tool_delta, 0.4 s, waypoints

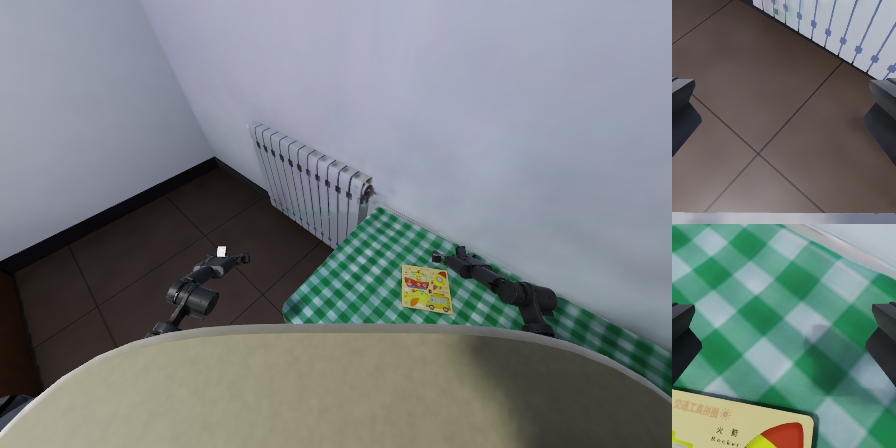R 416 763 485, 0 65 76, 100 0 0, 78. L -408 765 491, -1 66 75, 100 3 -1, 78. Base. Camera 847, -1 77 64, 100 2 0

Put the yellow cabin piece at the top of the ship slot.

R496500503 L496500503500500500500 B500500500
